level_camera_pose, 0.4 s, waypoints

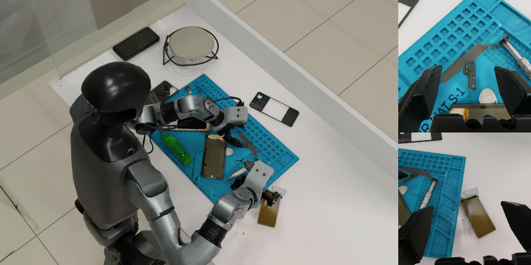R 166 1139 550, 46 66 60, 79 0 -61, 79. L 127 1233 763, 68 73 -10, -13 -1 -99, 61. Camera 1284, 0 85 53, 100 0 0
R542785388546566560579500439079 L532808441568573490487499401061

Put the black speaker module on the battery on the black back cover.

R541785388546565560579500439080 L532819440567573491486500401040
